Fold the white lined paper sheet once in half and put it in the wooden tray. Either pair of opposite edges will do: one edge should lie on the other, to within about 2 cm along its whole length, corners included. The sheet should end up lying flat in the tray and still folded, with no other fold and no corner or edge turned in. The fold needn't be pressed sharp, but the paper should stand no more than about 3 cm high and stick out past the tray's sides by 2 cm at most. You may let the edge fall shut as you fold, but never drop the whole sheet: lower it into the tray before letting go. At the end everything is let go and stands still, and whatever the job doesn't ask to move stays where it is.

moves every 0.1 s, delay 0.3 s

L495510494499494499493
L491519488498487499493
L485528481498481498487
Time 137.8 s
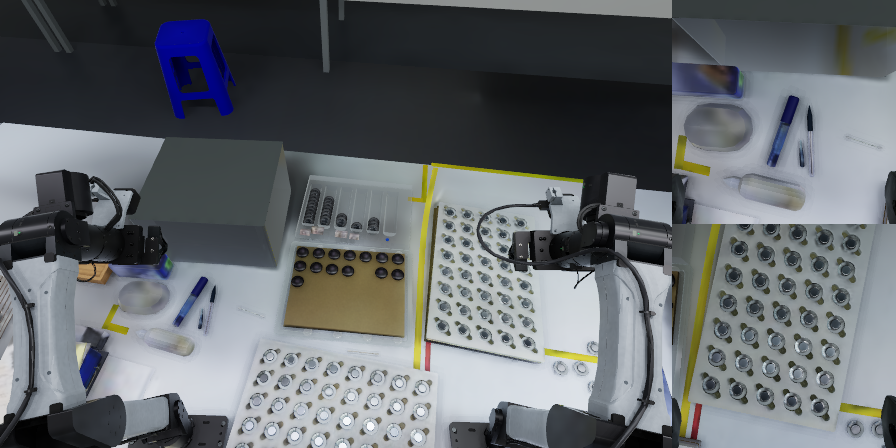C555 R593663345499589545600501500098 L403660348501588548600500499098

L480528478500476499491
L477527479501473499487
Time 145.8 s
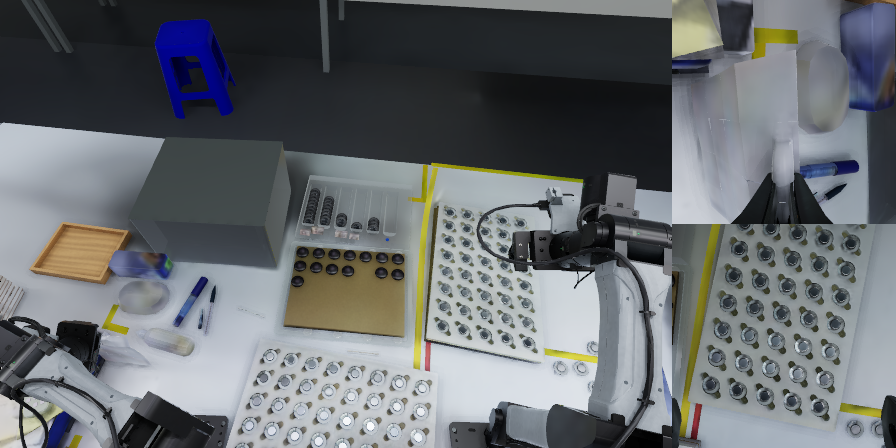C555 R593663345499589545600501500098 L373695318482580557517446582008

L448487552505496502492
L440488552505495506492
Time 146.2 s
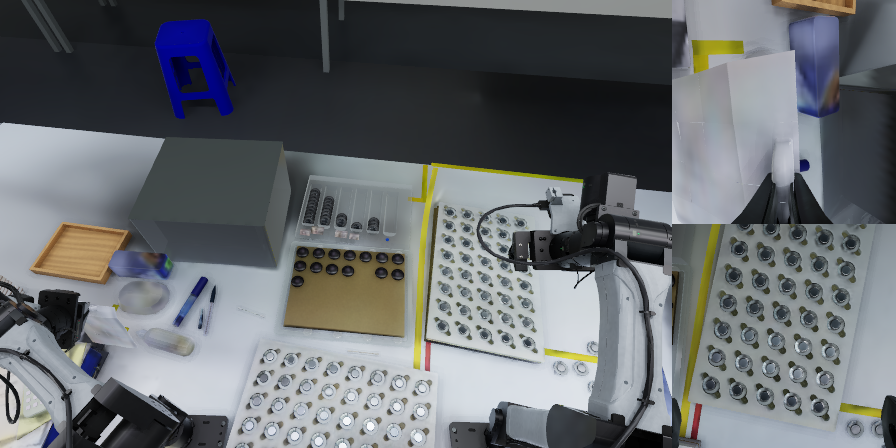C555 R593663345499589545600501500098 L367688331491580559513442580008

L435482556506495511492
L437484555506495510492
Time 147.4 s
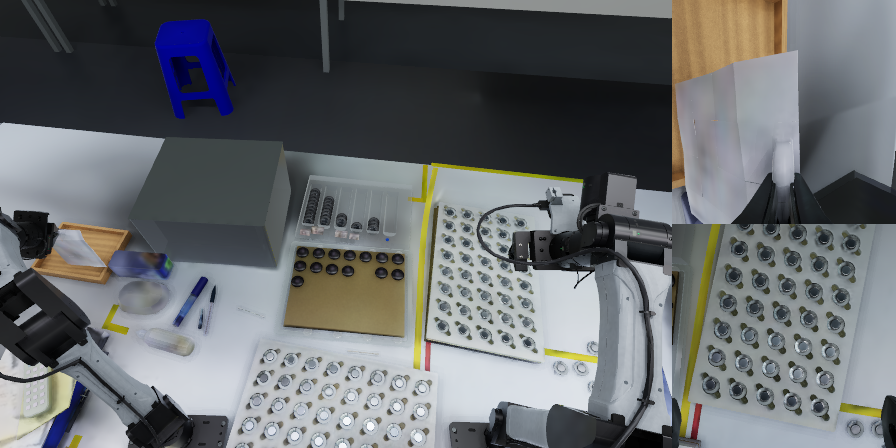C555 R593663345499589545600501500098 L327695383485578561510440580008

L488498532501497504492
L492496516501497503492
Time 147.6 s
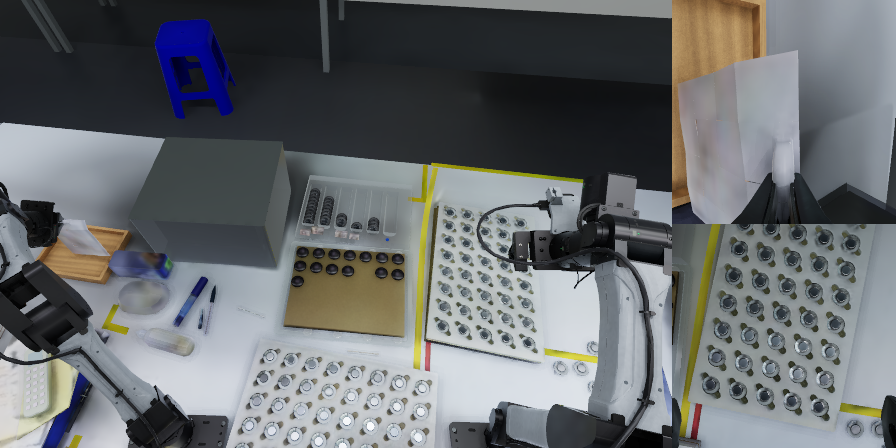C555 R593663345499589545600501500098 L325697392485578561511440579008

L492492509501498503492
L494491503501498503492
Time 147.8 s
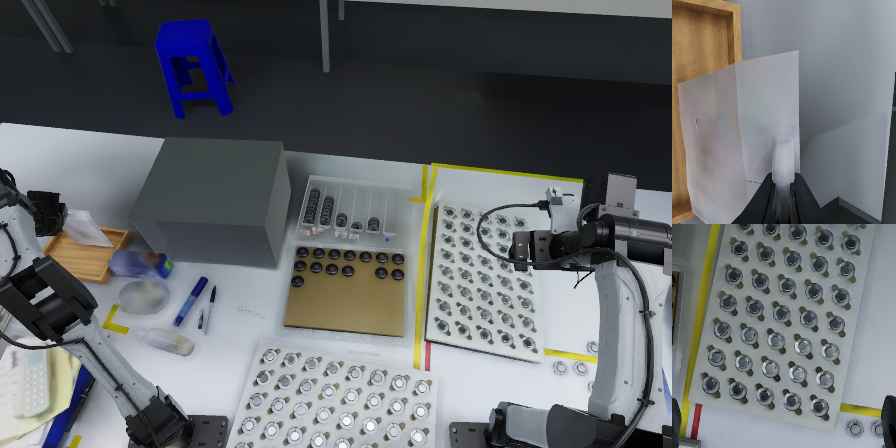C555 R593663345499589545600501500098 L324699399484578561511440579008

L493490504502499504492
L494492504502499504492
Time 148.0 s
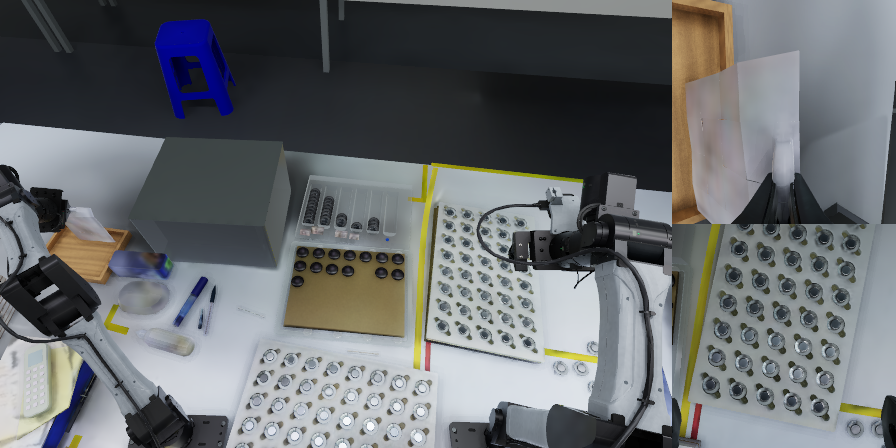C555 R593663345499589545600501500098 L323699401484578561510440580008

L494492505502499504492
L494492505503499504492
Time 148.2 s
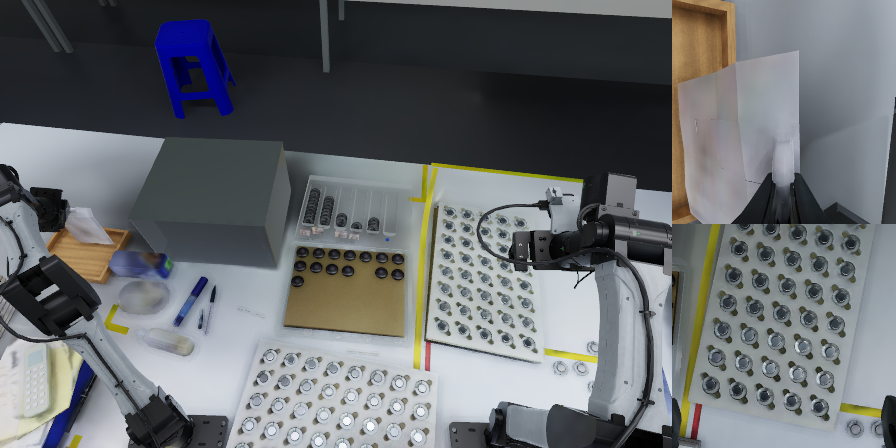C555 R593663345499589545600501500098 L323699401484578560509441580008

L495492505503499503492
L497495504
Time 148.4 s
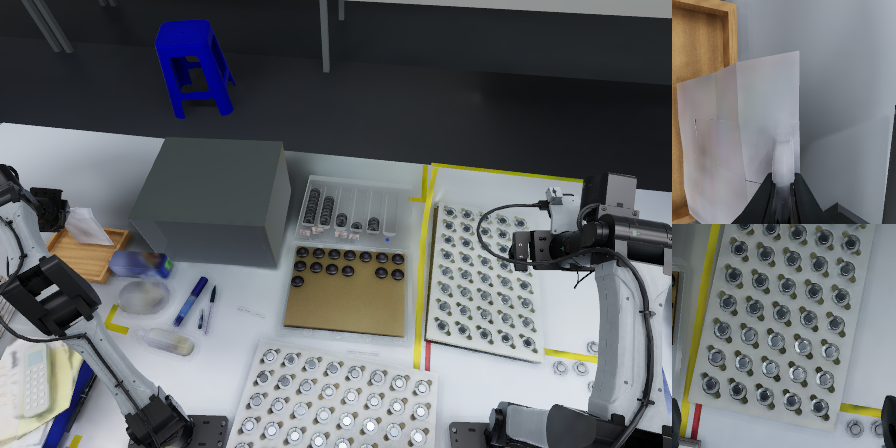C555 R593663345499589545600501500098 L323699401484578560509441580008

L498497503
L499497503
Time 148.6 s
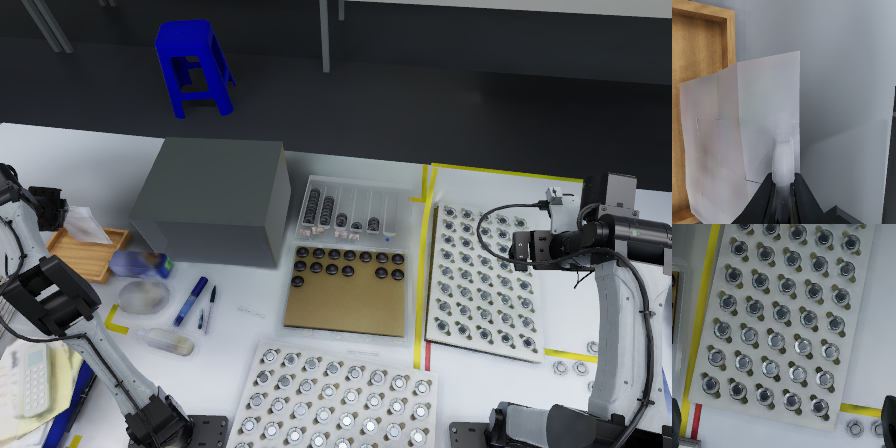C555 R593663345499589545600501500098 L322698401482578560510440580008

L500498502
hold
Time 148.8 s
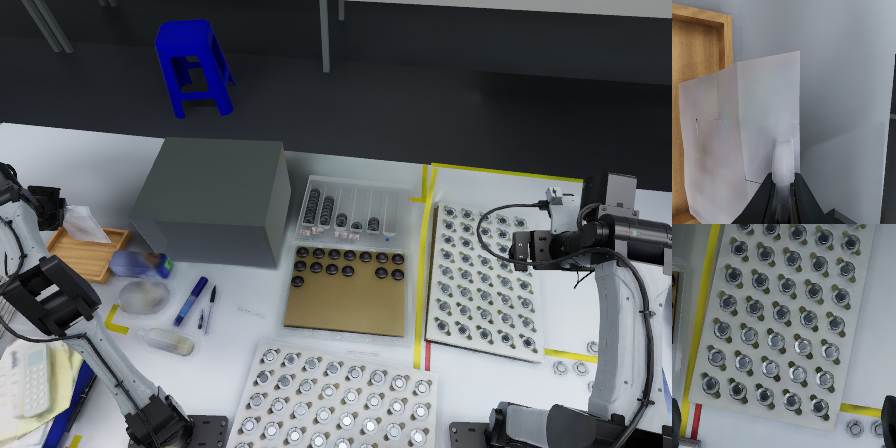C555 R593663345499589545600501500098 L322698401481577561510440579008

hold
hold
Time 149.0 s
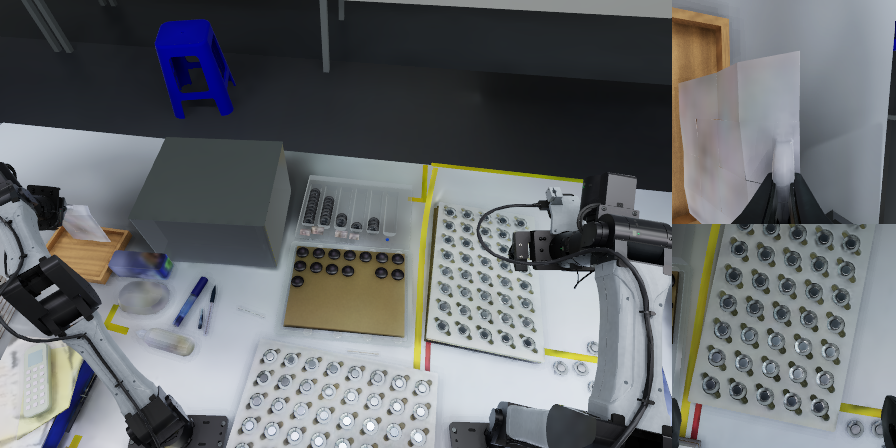C555 R593663345499589545600501500098 L321697402481577561510439579008

hold
hold
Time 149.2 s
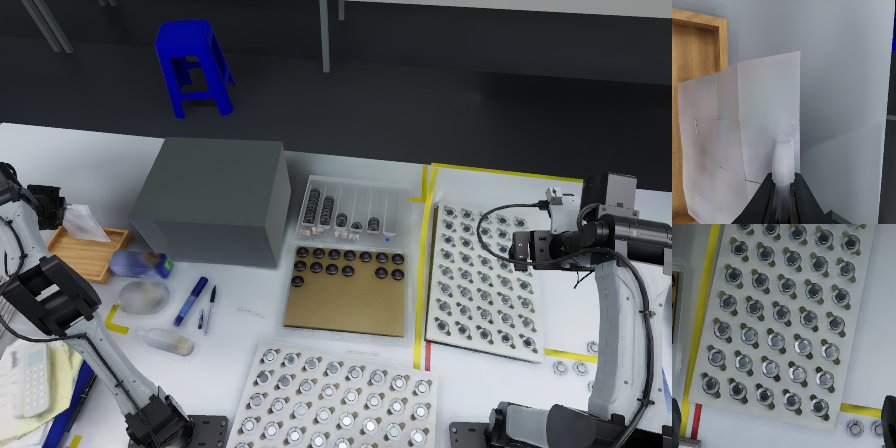C555 R593663345499589545600501500098 L322697402481576562510439579008

L499506492
L498512485499501500492
L498517477
L497507474499501502492
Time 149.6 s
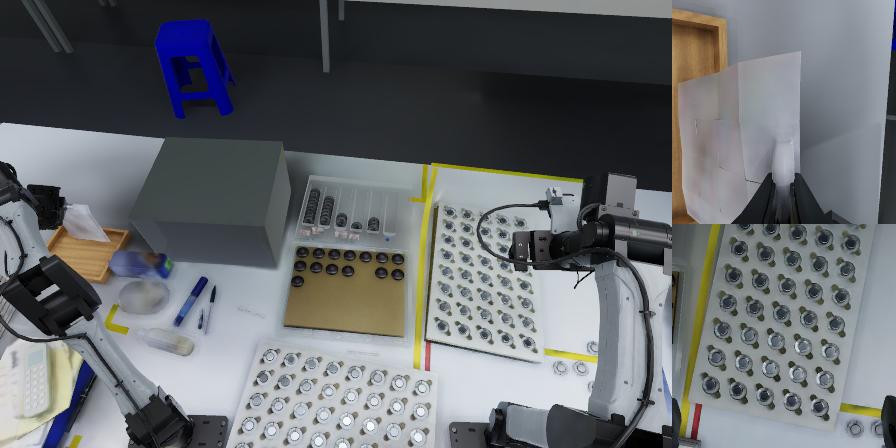C555 R593663345499589545600501500098 L321697402481576562510439579008

L492496473501501505492
L491493473501501506492
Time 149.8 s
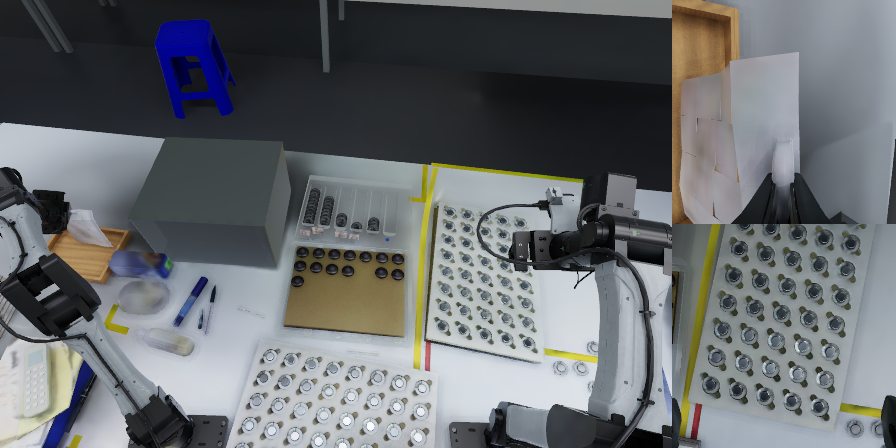C555 R593663345499589545600501500098 L323704401483579559509441581008

L493499474499502506492
L494506475496502505492
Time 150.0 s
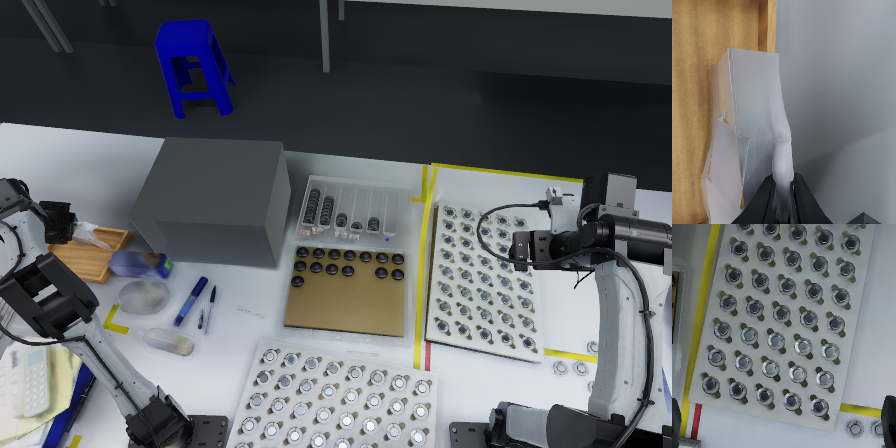C555 R593663345499589545600501500098 L323710397484581556508444582008

L495512480493502505492
L496516483491501505492
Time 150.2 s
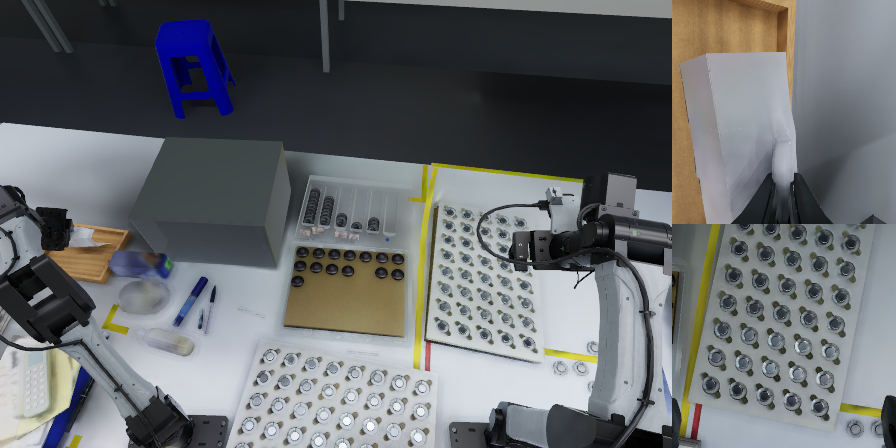C555 R593663345499589545600501500098 L322711393483581556509445583008

L498518494490501505492
L500525503489501504492
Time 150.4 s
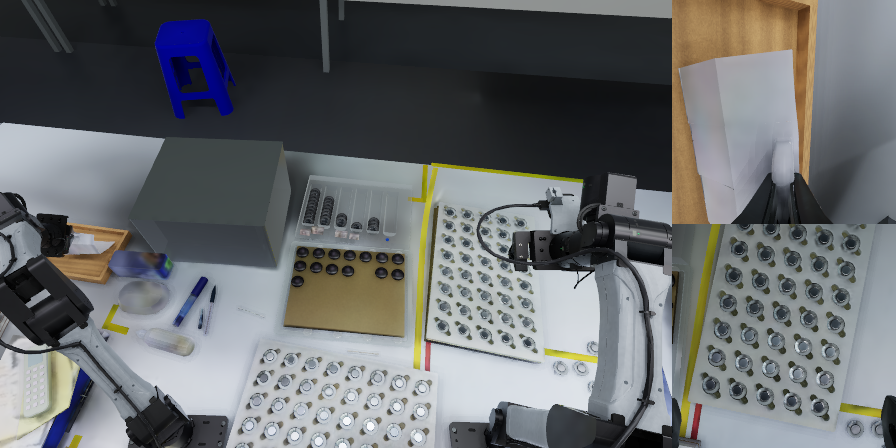C555 R593663345499589545600501500098 L321714390483582554510447584008

L501530510489500502492
L506533515488501501492
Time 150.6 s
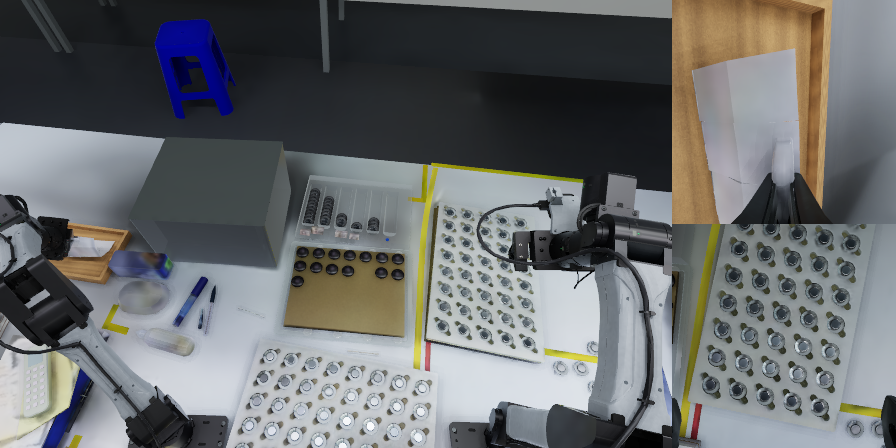C555 R593663345499589545600501500098 L320716389481583552511449586008

L508530512488501500492
L506526507489500500492
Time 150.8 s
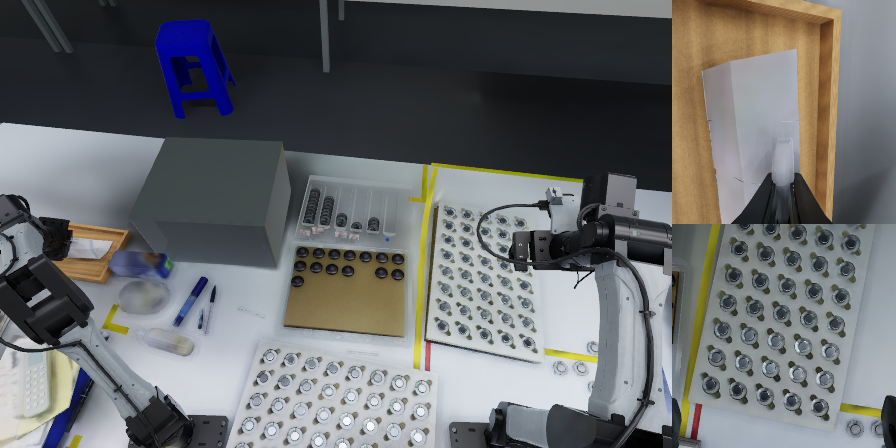C555 R593663345499589545600501500098 L319718390478584549512453587008

L503522501490499499492
L502521498490498499492
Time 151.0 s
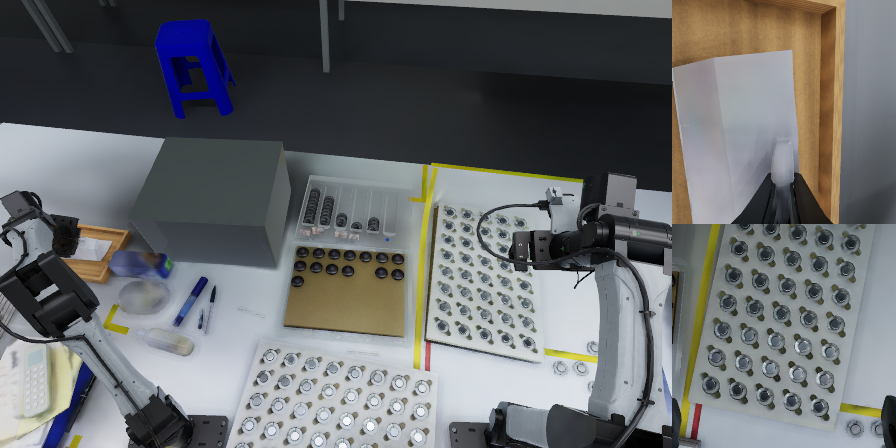C555 R593663345499589545600501500098 L320723394477586546514457589008

L502516494492498498492
L504513492493499498492
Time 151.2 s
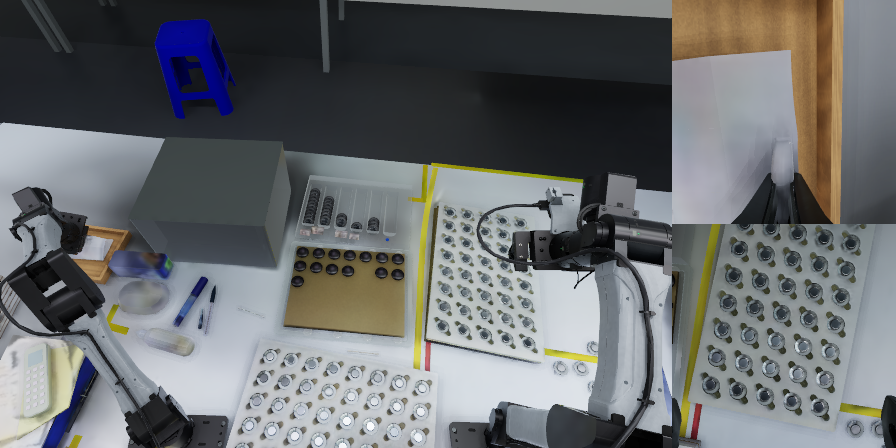C555 R593663345499589545600501500098 L321726397477587543516460590008

L505509490494499498492
L503507492496499498492
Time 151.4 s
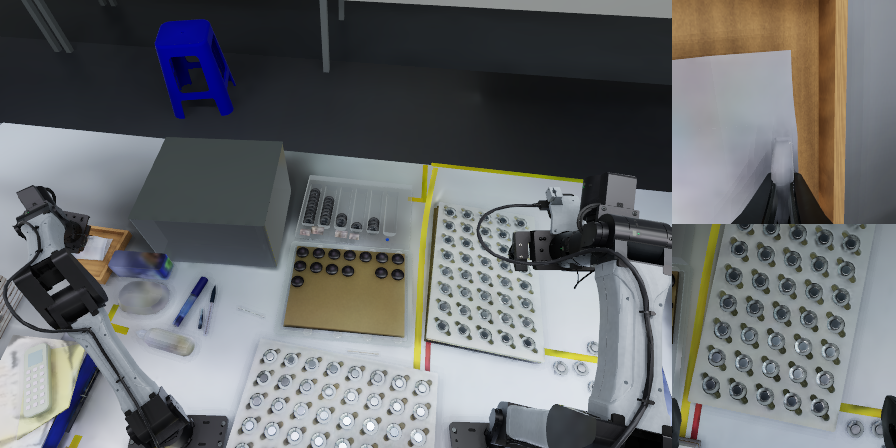C555 R593663345499589545600501500098 L320728398476588541516462591008

L503506492496499498492
L503506493496499498492
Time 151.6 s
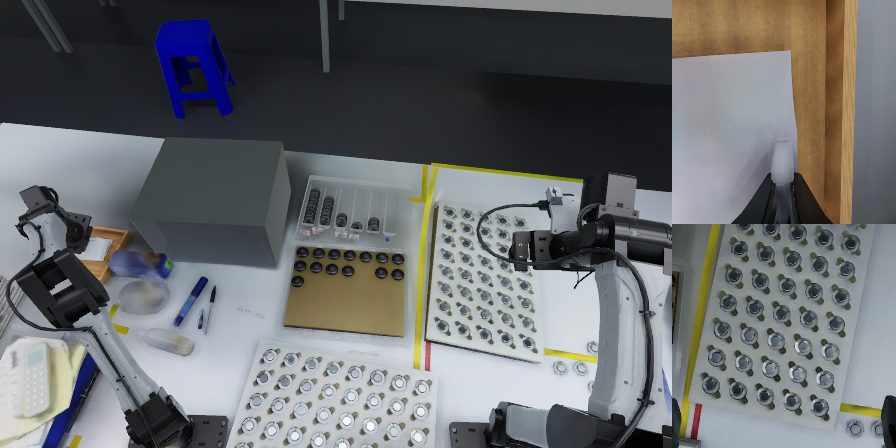C555 R593663345499589545600501500098 L320729398476589539515464592008

L503506494497499498492
L502504496
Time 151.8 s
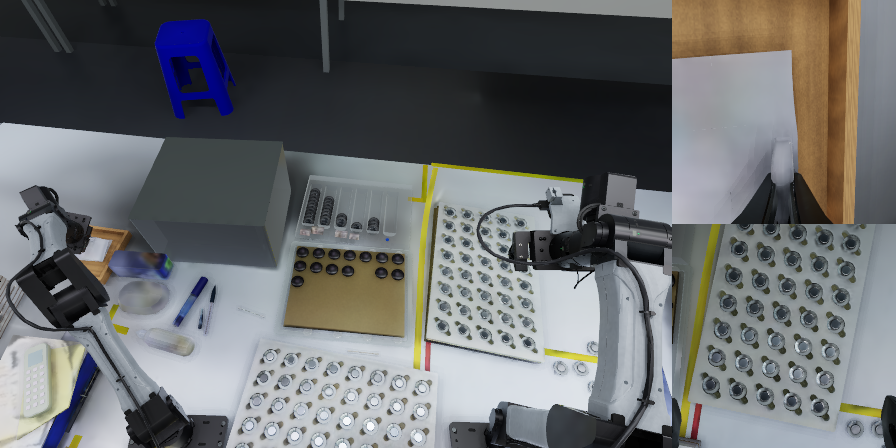C555 R593663345499589545600501500098 L320729398476589539515464592008

L501503498
L501503498
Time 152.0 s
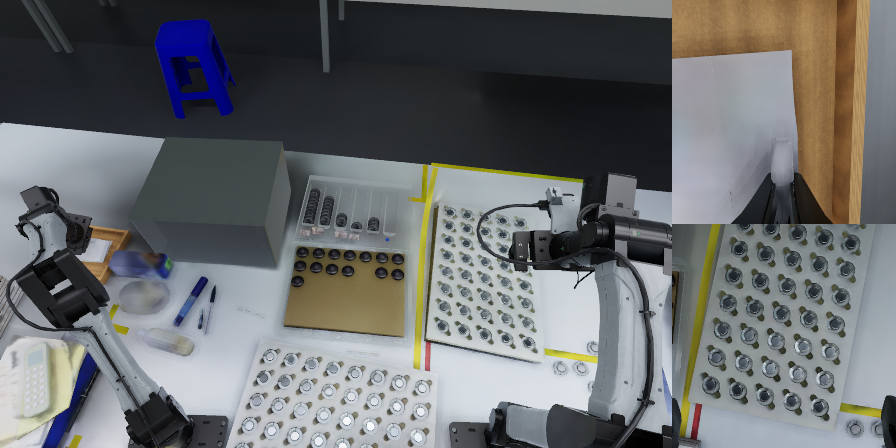C555 R593663345499589545600501500098 L321730397476590537514466593008

L500503499
L500502499
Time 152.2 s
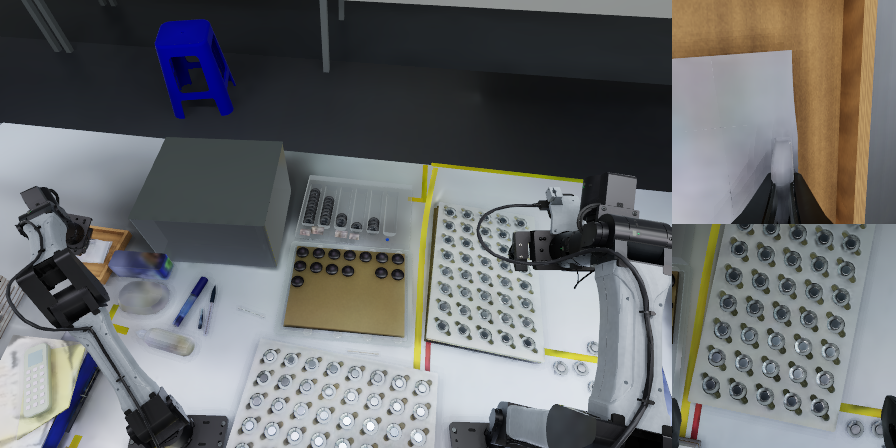C555 R593663345499589545600501500098 L321730396477590536514466593008

L500502499
hold
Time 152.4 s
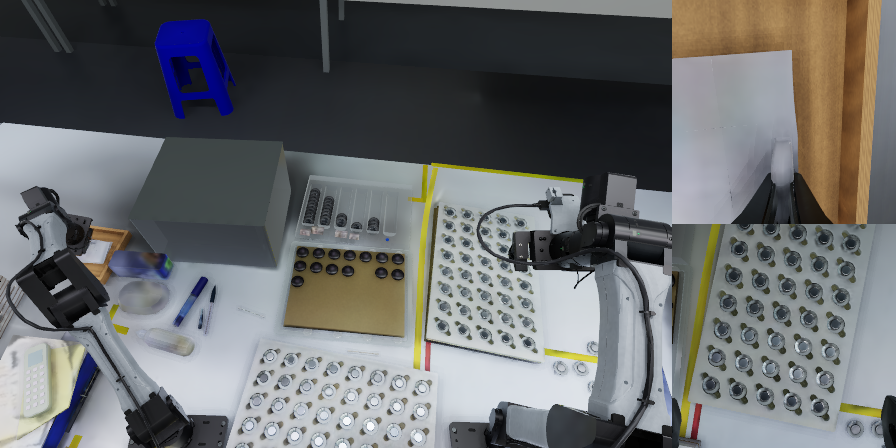C555 R593663345499589545600501500098 L321730396477590536514467593008

hold
hold
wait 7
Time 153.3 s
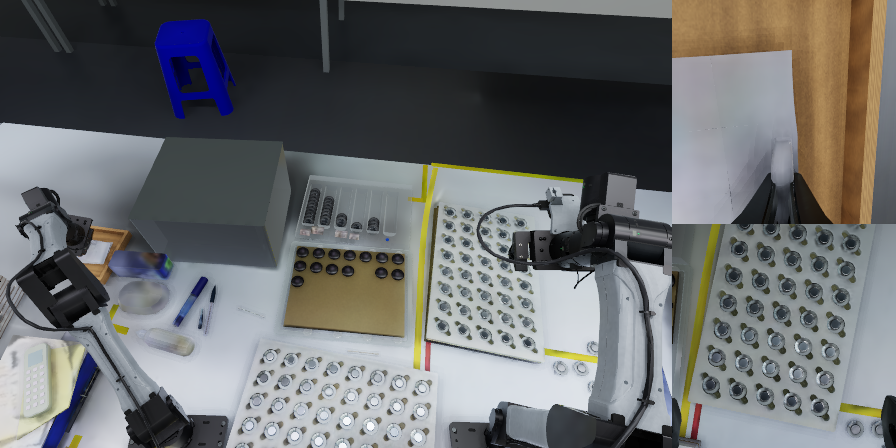C555 R593663345499589545600501500098 L321731396477591535514467593008

L500499501500501501514
L500499501500501501512
L500499501500500500510
hold
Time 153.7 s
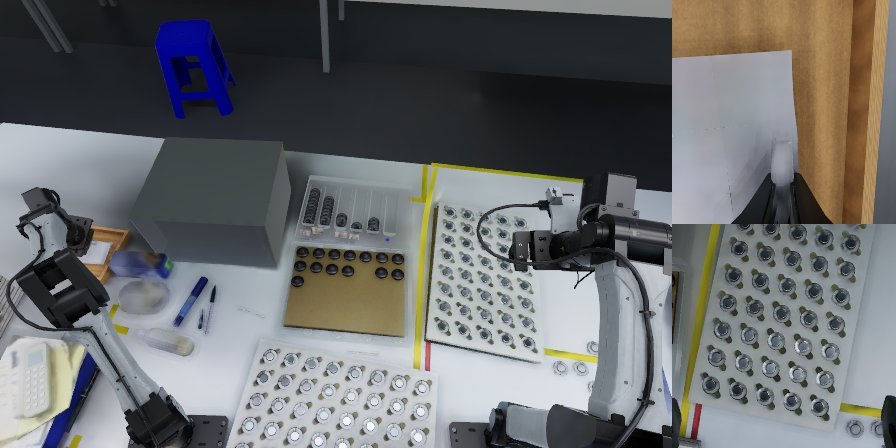C555 R593663345499589545600501500098 L321731396477591535514467593009

L499498501
L499498501
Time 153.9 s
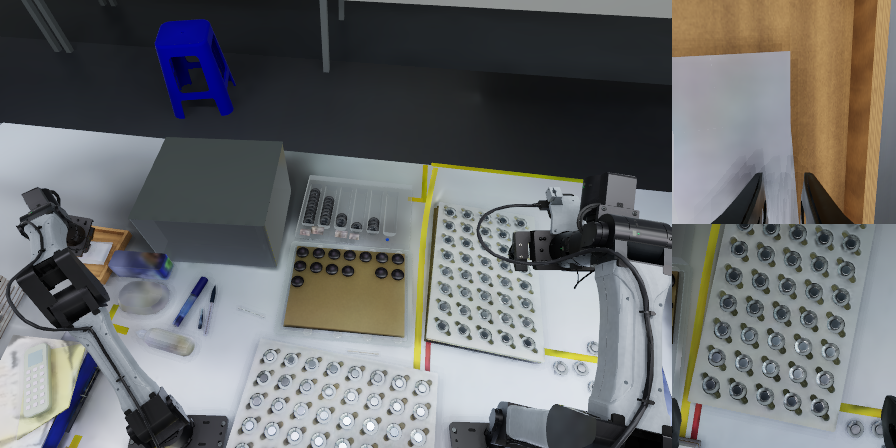C555 R593663345499589545600501500098 L322731396477591535514467593020

L499485501502500500511
L499472501503500500511
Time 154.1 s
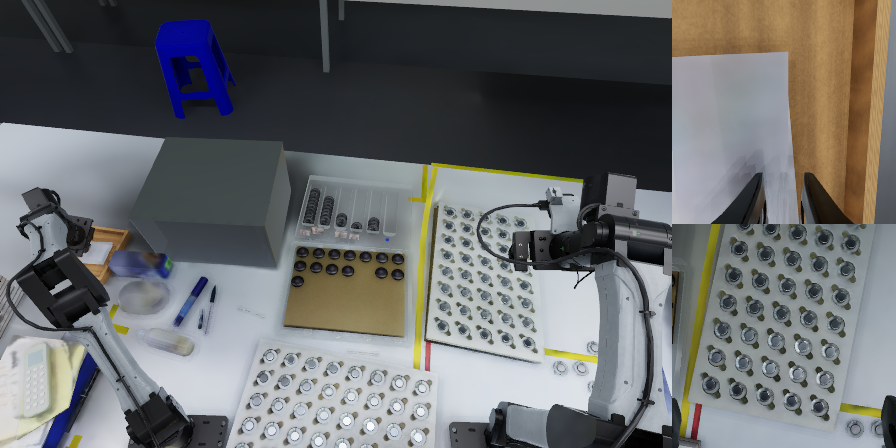C555 R593663345499589545600501500098 L322731396477591535514467593020

L501457496505500500523
L504444492507501499517
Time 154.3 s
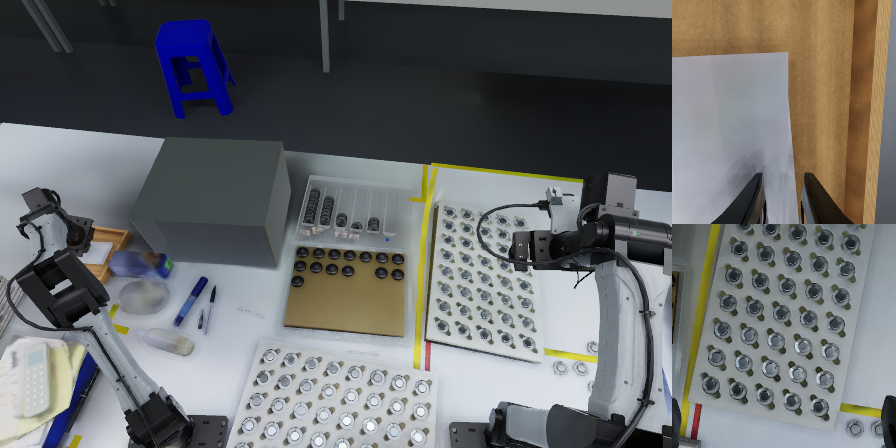C555 R593663345499589545600501500098 L321731396477591535514467593022

L508436482508501499524
L508427474509500500515
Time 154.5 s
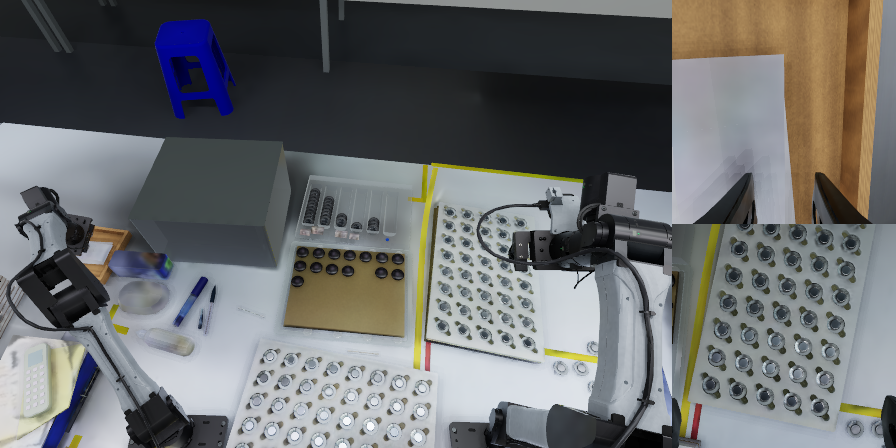C555 R593663345499589545600501500098 L321729396477591536514467593033

L506433473508500501515
L504445479508500501508
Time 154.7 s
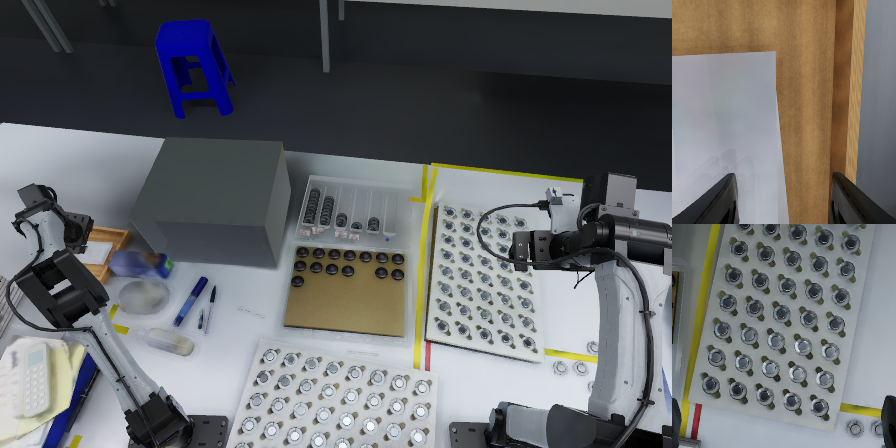C555 R593663345499589545600501500098 L322726396479590537514465593049

L504466488505501500505
L506483493503502499500
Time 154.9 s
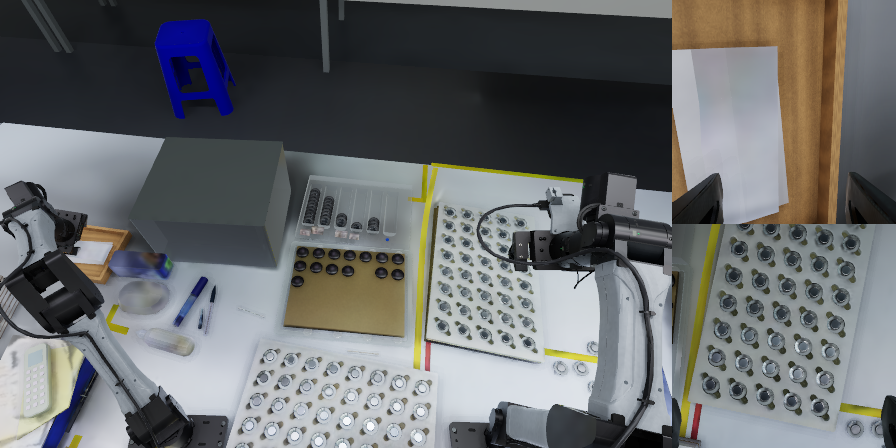C555 R593663345499589545600501500098 L323717392479589540513462592062

L505489496
L505489496
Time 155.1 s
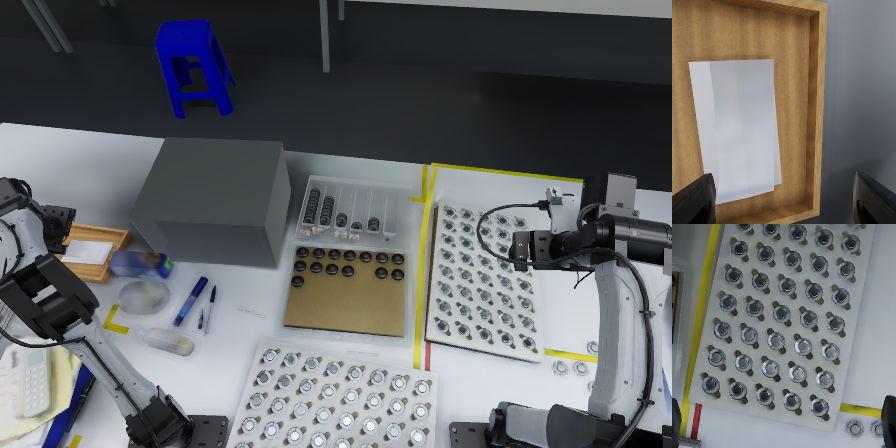C555 R593663345499589545600501500098 L322709389477587543512459590068

L503486496
L503485497
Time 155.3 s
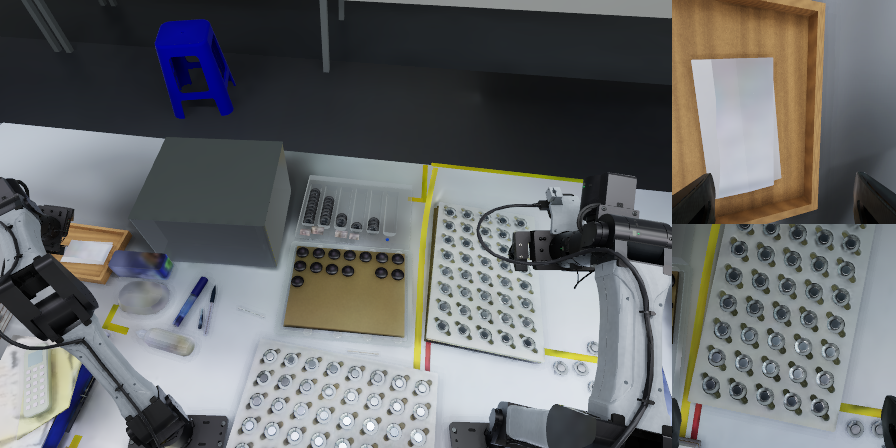C555 R593663345499589545600501500098 L323709388478588543512459590068

L501484497
L500484498
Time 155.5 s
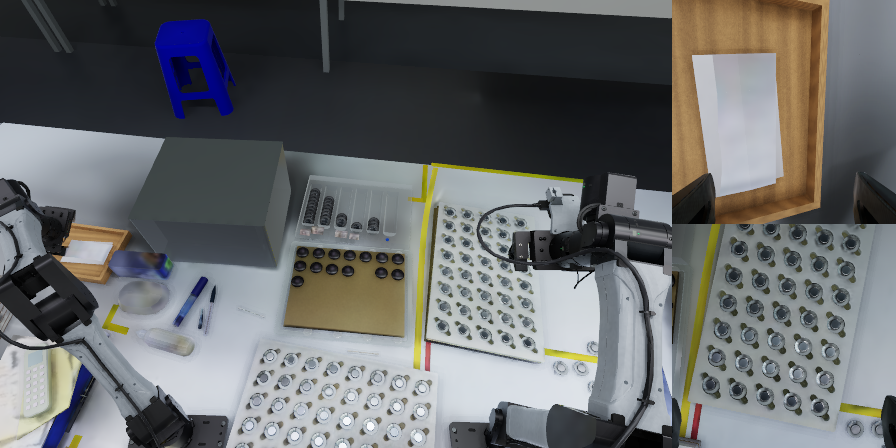C555 R593663345499589545600501500098 L323709388479588543512459590068

L500490498
L500498499
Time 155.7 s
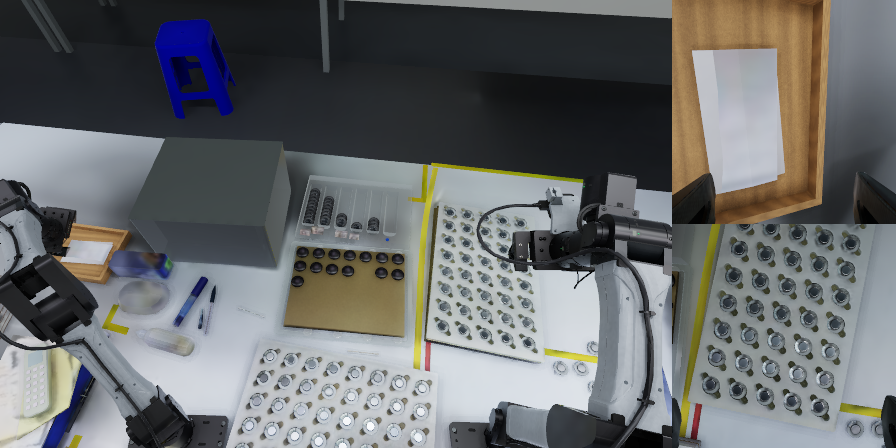C555 R593663345499589545600501500098 L324709388479588543512459590068

L501504499
L501506500
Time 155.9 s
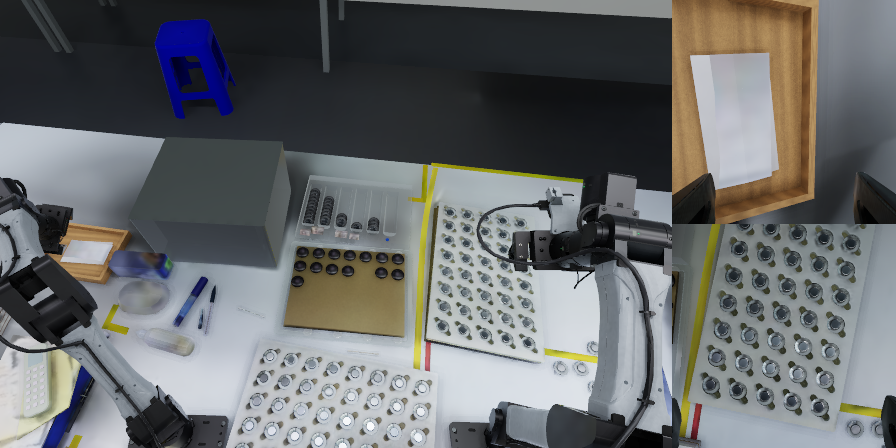C555 R593663345499589545600501500098 L324705388478587545513457589068

L501506500
L500504500
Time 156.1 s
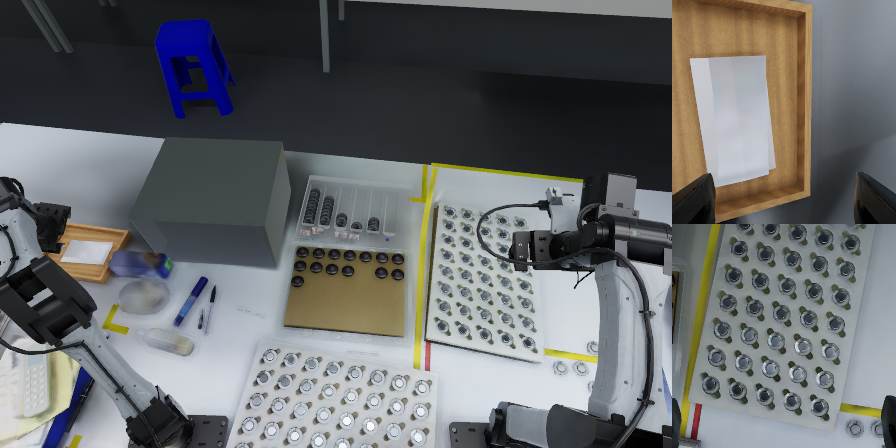C555 R593663345499589545600501500098 L324704388478586546514456589068

L500504500
L500504500
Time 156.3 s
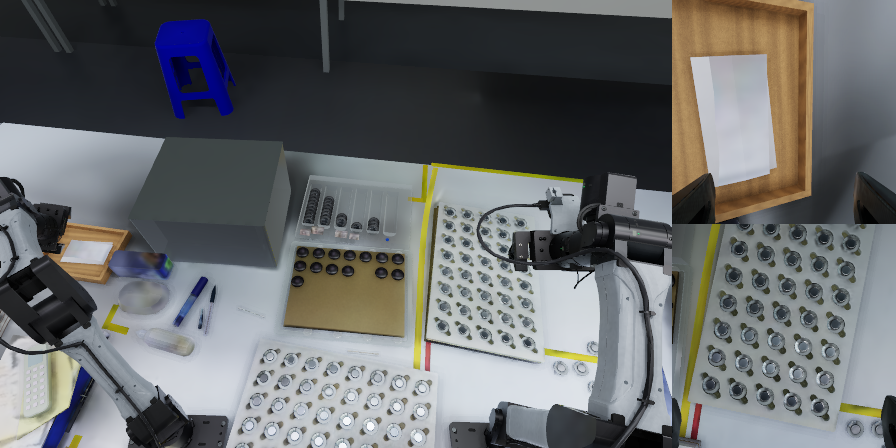C555 R593663345499589545600501500098 L324704387478586545514457589068

L500504500
L500504500
L500503501
L499503501
L499502501
L499502501
L499502501
L499502501
L500502501
L500502501
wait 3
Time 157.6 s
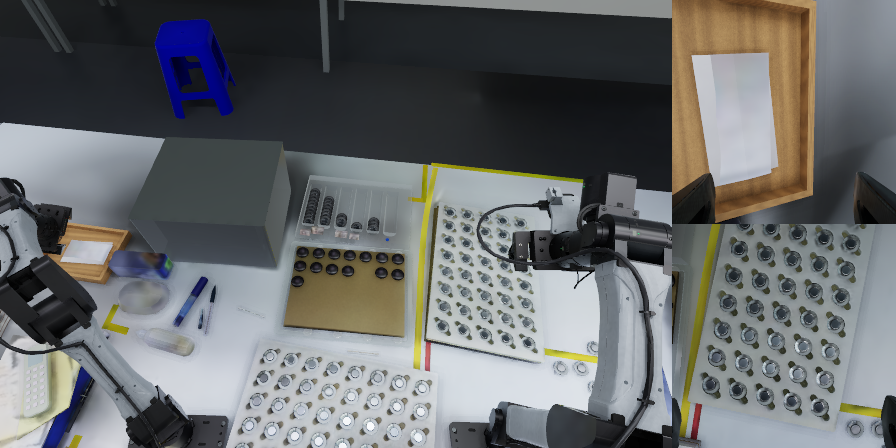C555 R593663345499589545600501500098 L324705387478587545513457589068

hold
hold
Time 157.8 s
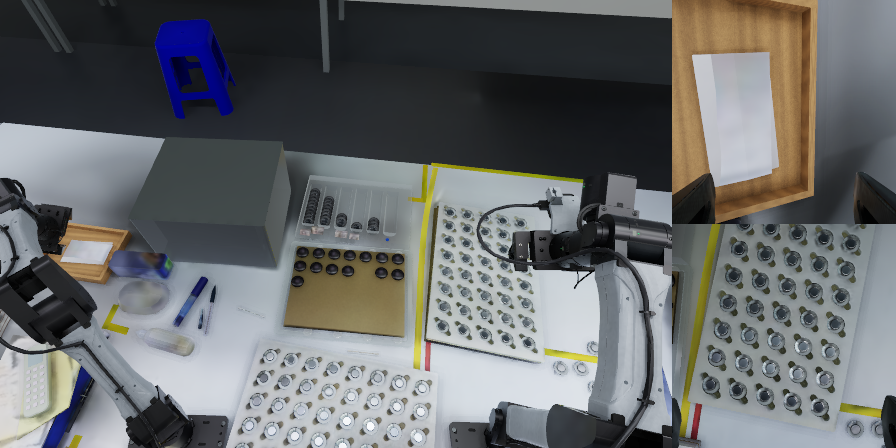C555 R593663345499589545600501500098 L324705387478587545513457589068

hold
hold
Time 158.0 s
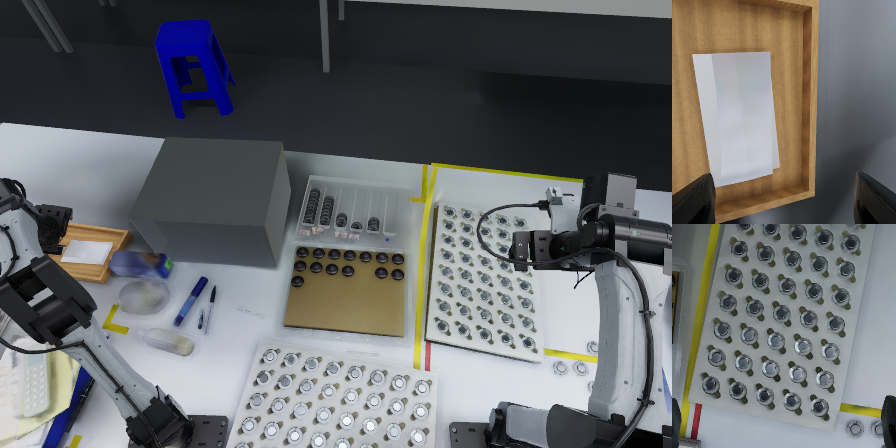C555 R593663345499589545600501500098 L324706387479587545513457589068

hold
hold
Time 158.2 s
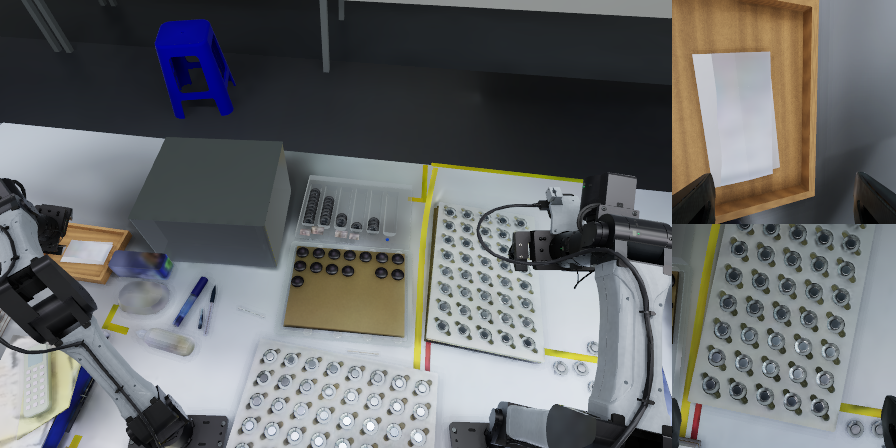C555 R593663345499589545600501500098 L324706387479587545513457589068

done
